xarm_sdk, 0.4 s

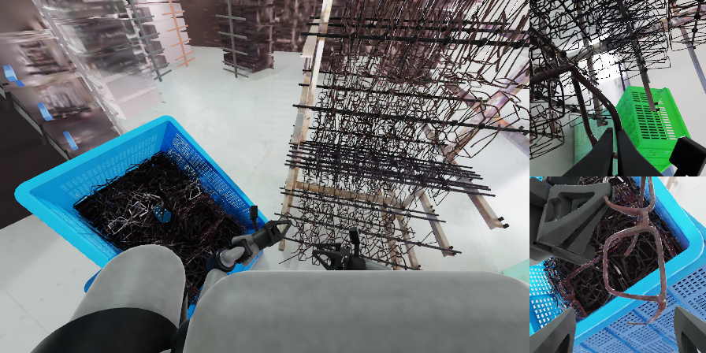R 313 -118 640, 49 85 -17, 61 -48 -63, 60. L 391 -25 673, 54 -84 -2, -27 -20 94, 3. Base. Camera 66 60 1238, 70 0 -72, 0 -100 0
right.set_servo_cartesian([313.2, -118.0, 639.7, -105.3, -49.4, -18.1])
right.set_gripper_position(562)
left.set_servo_cartesian([391.4, -25.1, 673.4, 91.5, -19.6, 32.0])
left.set_gripper_position(27)
base.move(0.0, 0.0, 0.0)

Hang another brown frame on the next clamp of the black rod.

right.set_servo_cartesian([335.0, -84.8, 638.7, -106.0, -49.9, -17.0])
right.set_gripper_position(567)
left.set_gripper_position(0)
